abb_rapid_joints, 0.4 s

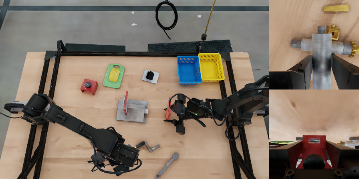R joints -1 88 12 41 4 4, 17 -138 32, 9 81 -58, -99 11 0, 50. L joints -24 119 94 -63 1 126, -169 95 73, -4 -1 -100, 86 51 -3, 25. Camera -297 2 1028, 41 1 -91, 1 -100 -1
T_ROB_R: MoveAbsJ [-0.5,87.7,11.6,40.6,4.4,4.0], vmax, fine, tool0;
T_ROB_R: g_MoveTo 49.9;
T_ROB_L: MoveAbsJ [-23.7,119.0,93.9,-63.2,1.2,126.0], vmax, fine, tool0;
T_ROB_L: g_MoveTo 24.7;

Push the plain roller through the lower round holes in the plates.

T_ROB_R: g_MoveTo 8.0;
T_ROB_L: MoveAbsJ [-16.7,123.2,105.5,-63.5,2.1,101.2], vmax, fine, tool0;
T_ROB_L: g_MoveTo 0.0;
